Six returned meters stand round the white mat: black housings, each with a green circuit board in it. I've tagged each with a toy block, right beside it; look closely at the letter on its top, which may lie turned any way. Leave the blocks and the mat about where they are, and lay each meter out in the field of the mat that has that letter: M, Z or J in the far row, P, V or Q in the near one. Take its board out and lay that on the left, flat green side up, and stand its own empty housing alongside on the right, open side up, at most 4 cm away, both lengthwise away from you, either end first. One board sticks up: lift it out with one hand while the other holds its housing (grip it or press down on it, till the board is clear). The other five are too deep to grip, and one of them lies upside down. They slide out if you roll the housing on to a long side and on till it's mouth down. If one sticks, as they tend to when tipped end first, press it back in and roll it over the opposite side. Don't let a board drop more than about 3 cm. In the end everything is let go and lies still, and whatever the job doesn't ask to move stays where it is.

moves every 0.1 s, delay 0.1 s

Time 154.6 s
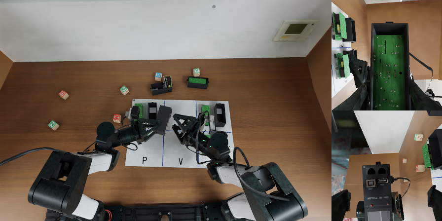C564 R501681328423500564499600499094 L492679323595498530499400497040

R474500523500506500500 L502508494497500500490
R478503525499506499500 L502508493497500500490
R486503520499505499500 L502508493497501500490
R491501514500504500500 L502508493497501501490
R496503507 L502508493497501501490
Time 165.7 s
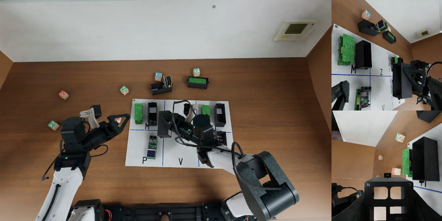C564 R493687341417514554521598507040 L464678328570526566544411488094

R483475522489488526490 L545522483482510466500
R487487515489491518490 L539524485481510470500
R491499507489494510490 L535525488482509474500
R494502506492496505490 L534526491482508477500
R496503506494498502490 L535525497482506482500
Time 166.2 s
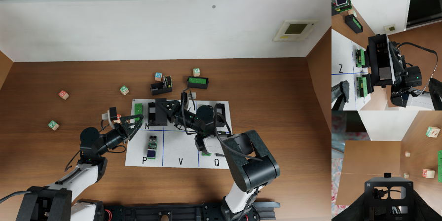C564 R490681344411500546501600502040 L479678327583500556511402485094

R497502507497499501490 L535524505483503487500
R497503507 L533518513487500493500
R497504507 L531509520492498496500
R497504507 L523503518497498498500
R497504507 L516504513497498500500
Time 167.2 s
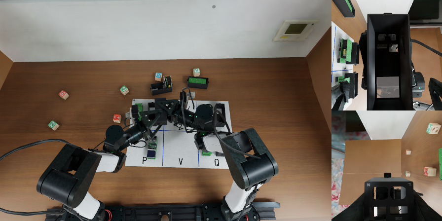C564 R489682345411500545500600500040 L494682333584498554498400499094

R499501503 L503506498
R499501503 L503506498
R499501503 L503506498
R499501503 L503506498
R499502502 L503506498
R500503502 L502505499
R500503501 L501504499
L501503499
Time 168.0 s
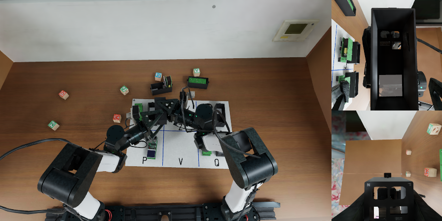C564 R489682346411500545499600499040 L495683332584499554499400500094

L501503499
L500502499
L500502499
L500502499
L500502499
L500502499
L500502499
L500502499
L500502499
L500502499500500501460
L500502499500500501460
L500502499500500501460
L500502499500500501471
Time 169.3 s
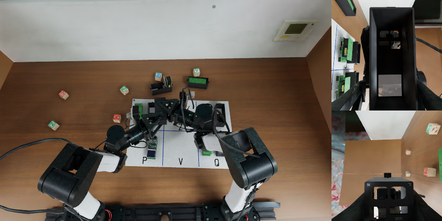C564 R489682346411500545500600499040 L495683332584499554499400500043

L500502499500500501482
R500497500 L500502499500500501487
R500497500 L500502499500500501487
R500498500 L500502499500500501487
R500498500500500501540 L500502499
R501498499500500501540 L500502499
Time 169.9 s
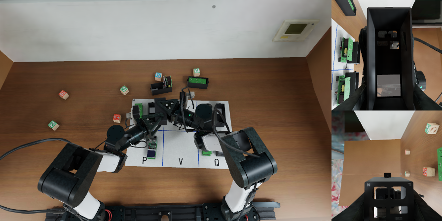C564 R489683346411500545500600498067 L495684332584500554499400501041

R506498497501500500525 L496500497
R510498495 L492499494
R523499489501501499500 L489501492500500503490
R533499480501500498500 L487499492501500506490
R541498475502500493500 L494497497504501514490
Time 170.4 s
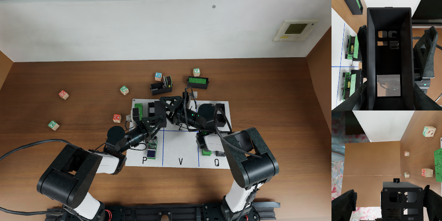C564 R497683345412503548501600496080 L493688330584509553507400506040

R542498475503500488500 L501498502505501520490
R540496477506500482500 L513496512509502528490
R537495480509500478500 L523487523514503532490
R537495482513499473500 L530484528517504537490
R538491487516499470500 L530486532517503539490
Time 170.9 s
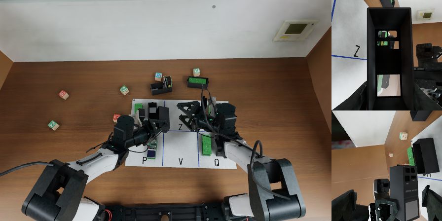C564 R514687337418531549525595482080 L501696331575549545550414510040

R543484493520499466500 L529491535516502541490
R548482497521499463500 L528499538514501543490
R555486499521500458500 L526505538512500544490
R559489500520501454500 L526504539512500544490
R563492499518501451500 L524503539512499543490
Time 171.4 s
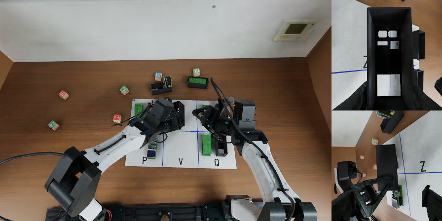C564 R532684332437557552560579487080 L514700337544579542588452499040

R567493498515502450500 L524504539511499541490
R570495497512503449500 L518512535511498534490
R571496496510504448500 L514519532511498527490
R567496495508504451500 L504526524508497517490
R563495493506505455500 L500529518507497509490
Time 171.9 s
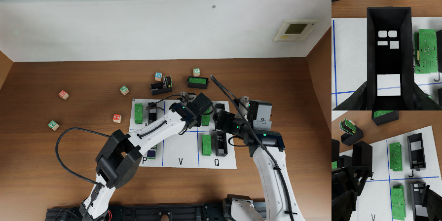C564 R558682330484577562595528489080 L523711346506588547600497492040

R550496493503504465500 L499521514506496504490
R537498493501503474500 L498515509504497502490
R523501494500502483500 L496513505502497502490
R513502495500501490500 L497511503501498501490
R507502495500500494500 L497509502
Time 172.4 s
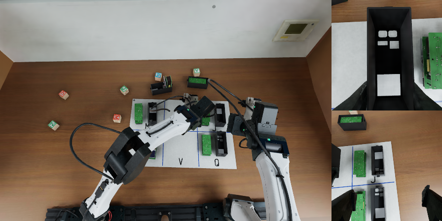C564 R568681329505577564599505486080 L523714348504586551600499493040

R504503495500500496500 L496509502
R503503496500500497500 L496508502
R503504496 L497508502
R502504496 L497507503
R502504496 L497507503
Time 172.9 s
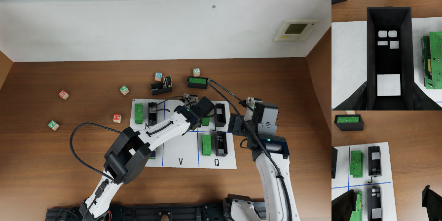C564 R569681328507577564599503486080 L523714348504586551600499493040

R502504496 L497507503
R502504496 L497507503
R502504496 L497507503
R502505496 L497507502
R501505497 L497506501
R501504498 L497503501
R501503499 L498501501
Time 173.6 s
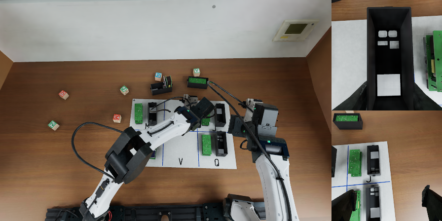C564 R569681328508576564599501486080 L523716348503586551600500493040

R500503499 L499500502
R500502499 L499499502
R500502499 L499499502
R500502499 L499499502
R500502499 L499499502
R500502499 L499499502
R500502499 L499499502
L499499502
hold
L499499502
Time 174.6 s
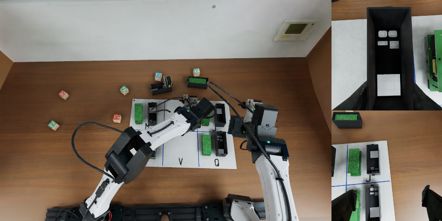C564 R569682327508577564599501486080 L523716348503586551600500493040

hold
L500501501
L500504500500498499490
L500510499499498499490
L500516497497498499490
L500520496497498500490
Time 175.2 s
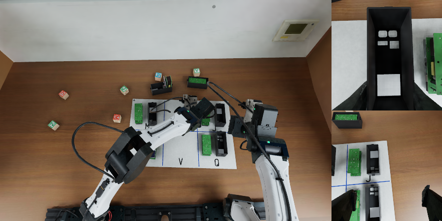C564 R569682327508577564599501486080 L523718349503586551600499496040

L501520495497499499490
L501515496
L501510496
L502506497
L502504497
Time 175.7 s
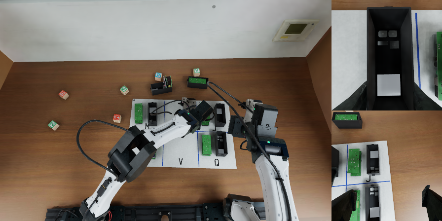C564 R569682327508577564599501486080 L523722348503586551600499497040

L502504496498501500530
L502503496498501500530
L501496494498501500520
L501489492
L501471487500501499500
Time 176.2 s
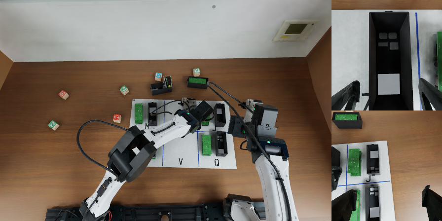C564 R569682327508577564599501486080 L522722348501587550600500498069

L503451484502500497500
R494502499499500500485 L502433480504500496500
R488503497499499500485 L500421479506500494500
R470507493498499500493 L482433480506499495500
R453510489497499501500 L464450479504499498500
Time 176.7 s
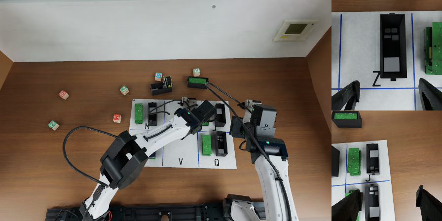C564 R563683327507577564600500490066 L518704340502586551600499498069

R439514485496501502500 L441471478503498501500
R436517482495504502500 L427481480503497502500
R435518481495506502500 L418480486504496502500
R436519481495508501500 L417475489505496501500
R436517482496509501500 L420472488506497500500
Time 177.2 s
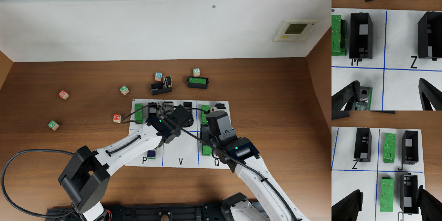C564 R536690320501582558600499499066 L491699333497585553600501505069

R434511486498509502500 L421473487506497501500
R431504490500509504500 L423475486505498501500
R428503490500508505500 L424477485505499501500
R426504488500507504500 L425478484504500501500
R424506487499506504500 L427479483504501500500
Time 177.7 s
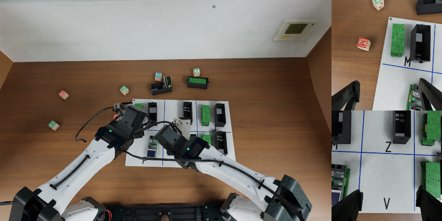C564 R506697313503586551600497499066 L455690328489580559598501518069

R430510490499505504500 L429481483503502501500
R437514494499505504500 L431484481502504501500
R455518501500504503500 L439486481501506501500
R468521506501503502500 L448488482501508501500
R481517508501502502500 L469492487501510500500
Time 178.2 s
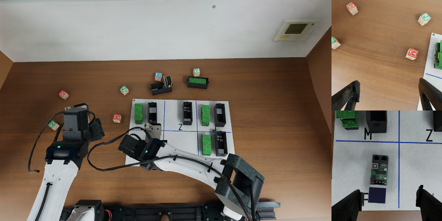C564 R485706312503587548600499496066 L421683323480577561595501530069

R486511508 L485494491501511500500
R490504506 L500496495501511499500
R492501503 L506496497501509499500
R494500502 L508496498501507498500
R494500502 L507496497501505498500
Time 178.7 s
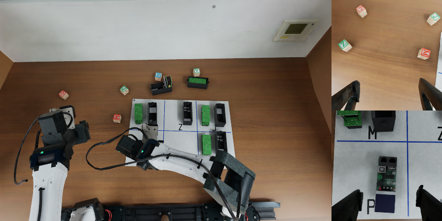C564 R483709313502587549600500496066 L415682322483577562597502524069

R494500502 L506496497501504498500
R494500502 L505496497501504499500
R494500502 L505496497501504499500
R494499502 L505496497501504499500
R495498502 L505496497501503499500
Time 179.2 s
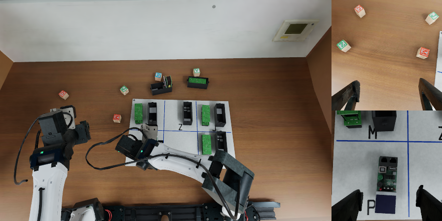C564 R482710313502587549600500496066 L416682322483577562597502524069

R496498501 L505496497501503499500
R498499500 L505496497501503498500
L505496497501503498500
L505495497501503499500
L505495498501503499500
R500503503501502500500 L505495498502503499500
R501508505 L505495498502503499500
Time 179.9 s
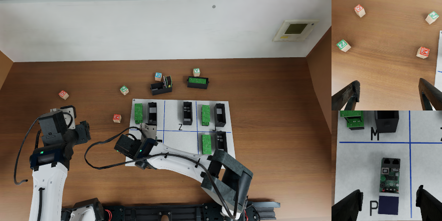C564 R482709314502587549600500495066 L416682322483577562597502524069

R503519510501503500500 L505495498501503499500
R505528514500504499500 L505495498501503499500
R512536516499504497500 L505495498502503499500
R516541515498503495500 L504495498502503499500
R516533509498501495500 L504495497501503499500
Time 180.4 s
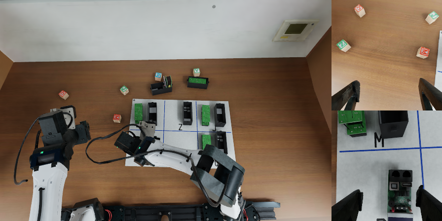C564 R479716320500585552599505491066 L416682322483577562597502524069

R515530505497500494500 L505495498501503499500
R517530500495499493500 L505495498502503499500
R518530497494499493500 L505495498502503499500
R518530496493499493460 L505495498501503499500
R519530495492500493460 L505495498501503499500
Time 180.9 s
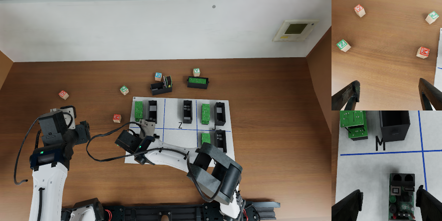C564 R479717323502583556599505490046 L416682322484577562597502524069

R514529493492499495476 L505495498502503499500
R510529489491498496494 L504495498502503499500
R511529488491498496500 L504495498502503499500
R512529488491498495500 L505495498501503499500
R513529488491498495500 L505495498501503499500
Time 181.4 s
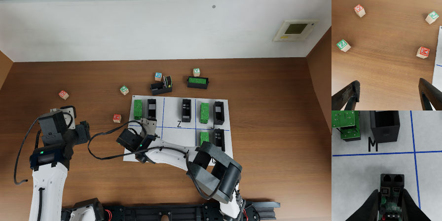C564 R480717325502582557599505490022 L416682322484577562597502524069

R512529488491498495500 L505495498502503499500
R511520489491498496500 L504495498502503499500
R510511489491498497500 L505495498502503499500
R508491490492498498500 L509496498501504495525
R505471492493498501500 L514496499502505492525
R505460496496498508500 L528497500502507482513
R503450504500499516500 L540497502502509473500
R506455512502500525500 L554497504502511462500
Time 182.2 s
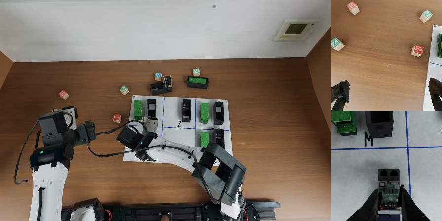C564 R482709323499585552599507489022 L421684322494579561598492520094

R510470514502500531500 L563496507503512455500
R517485511500498533500 L569494506503513451500
R517492508499496534500 L572494505503514448500
R513489506500495537500 L573495501501514447500
R509487505500494538500 L576494498499516447500
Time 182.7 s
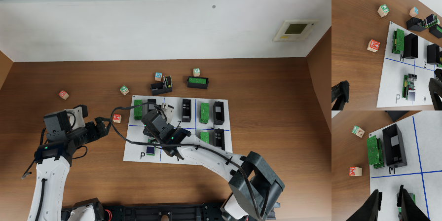C564 R485696335461566564581558489022 L441685326541566563581442508094

R508487503499494539500 L573493495497516449500
R507487503499494540500 L568493492495516451500
R507488502498494541500 L560494488493515455500
R506489501498493541500 L553496485490514459500
R505498500495493537500 L546499484487514464500
